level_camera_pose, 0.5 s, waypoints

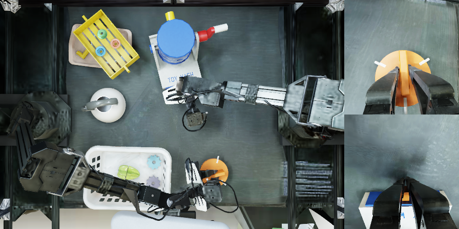R 52 850 88, 0 100 0, -97 0 -25, 0. L 153 801 -194, 77 61 19, 24 0 -97, 12. Camera 870, 1 100 1, 100 -1 0
R513713272500600500403500475000 L538700202577561519524500403012

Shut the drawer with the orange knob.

R513712272499600500403499475000 L538702201577562519522501403000
